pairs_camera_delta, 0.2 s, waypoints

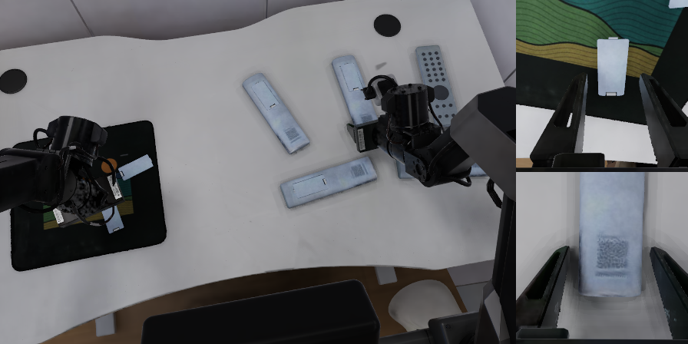R 216 -97 841, -17 -34 92, 96 -25 9, 64. L -274 60 752, -5 22 97, 91 -39 13, 41. Camera 778, 0 -32 -95

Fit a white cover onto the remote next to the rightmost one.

R: position x=+2 y=-1 z=-1 rotation rx=+0.2 ry=+0.0 rz=+0.1 grip=+2 | L: position x=+0 y=+0 z=+0 grip=-1
